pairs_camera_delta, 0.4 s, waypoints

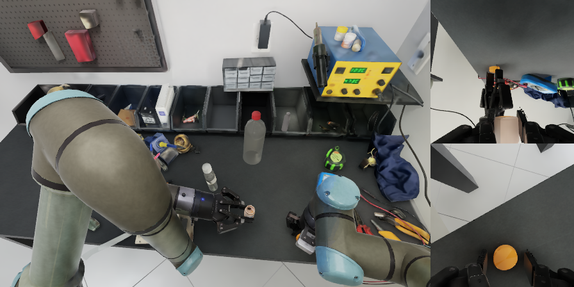R 278 297 692, 6 63 77, -81 -42 41, 50. L 98 208 646, 96 23 15, 9 -77 63, 30. Camera 761, -6 -63 -77

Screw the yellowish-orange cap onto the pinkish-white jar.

R: position x=+0 y=+4 z=+5 rotation rx=-0.3 ry=-0.2 rz=-0.2 grip=-42 | L: position x=+0 y=+0 z=+0 rotation rx=+0.0 ry=-0.1 rz=+0.0 grip=-30
